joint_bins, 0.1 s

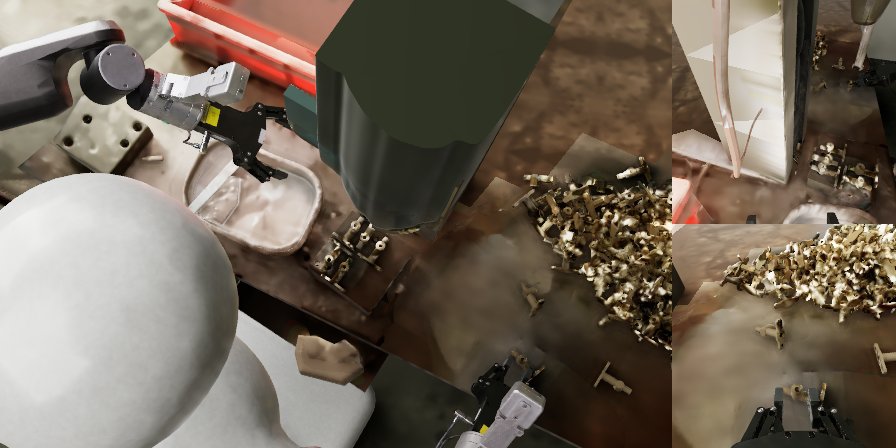R joints 5 100 -82 -131 60 -43 -45, 285 -362 47, 88 -2 -47, -2 -100 0, 23. L joints -24 66 35 -122 -47 34 -33, 362 83 150, 29 -77 -57, -94 -35 -1, 68. Camera 84 -183 1167, 21 14 -97, 54 -84 0

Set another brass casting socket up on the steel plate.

128 128 128 129 128 128 129 89 128 128 128 128 128 128 128 252
